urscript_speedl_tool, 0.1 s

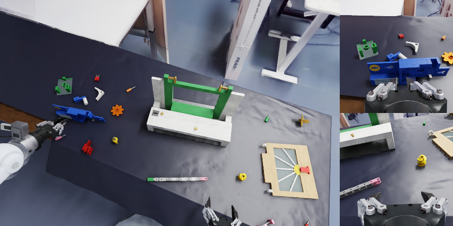R 190 855 50, 16 65 75, 94 14 -32, 90. L -449 823 374, 19 64 75, 97 0 -24, 22. Camera 898, 0 90 44, 100 0 0

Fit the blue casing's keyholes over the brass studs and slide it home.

speedl(in_tool([0.000, 0.000, 0.000, 0.00, 0.00, 0.00]), a=5) # right
rq_move(0) # right
speedl(in_tool([0.006, 0.009, -0.002, 0.00, 0.00, 0.00]), a=5) # left
rq_move(196) # left
